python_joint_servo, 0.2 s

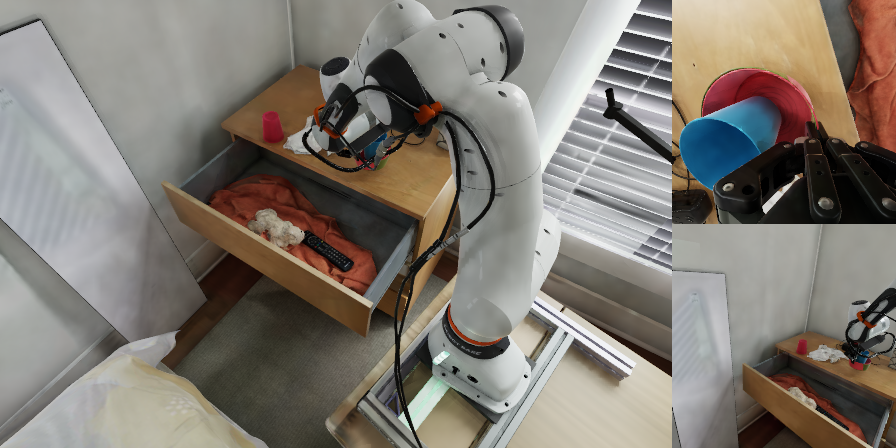R joints 7 24 -28 -123 -8 150 -2, 544 -246 86, -1 -27 -96, 18 95 -27, 4. Camera -41 436 888, 44 -44 -78, -71 -70 0
arm.servo_j([0.128, 0.423, -0.491, -2.141, -0.136, 2.614, -0.032])
arm.gripper.move(0.004)

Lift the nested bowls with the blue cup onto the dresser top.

arm.servo_j([0.078, 0.526, -0.457, -2.089, -0.101, 2.686, -0.066])
arm.gripper.move(0.000)
